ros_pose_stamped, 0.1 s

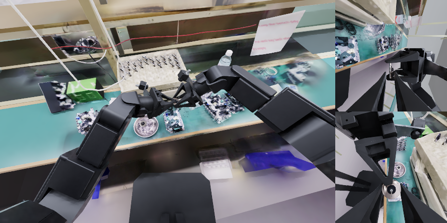R 503 -8 233, -18 79 -59, 98 14 -11, 38. L 492 12 243, 35 -84 -42, 15 -39 91, 18. Base. Camera 219 24 647, 50 1 -87, 0 -100 -1
right_pose: {position: {x: 0.5027, y: -0.0080, z: 0.2326}, orientation: {x: -0.601, y: -0.658, z: -0.259, w: 0.373}}
right_gripper: {position: 0.0384}
left_pose: {position: {x: 0.4924, y: 0.0122, z: 0.2433}, orientation: {x: 0.828, y: 0.161, z: 0.107, w: 0.526}}
left_gripper: {position: 0.0182}
base: {forward: 0.0000, left: 0.0000, turn_left: 0.000}

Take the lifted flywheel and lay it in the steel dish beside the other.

right_gripper: {position: 0.0276}
left_pose: {position: {x: 0.4905, y: 0.0125, z: 0.2444}, orientation: {x: 0.828, y: 0.160, z: 0.106, w: 0.528}}
left_gripper: {position: 0.0187}
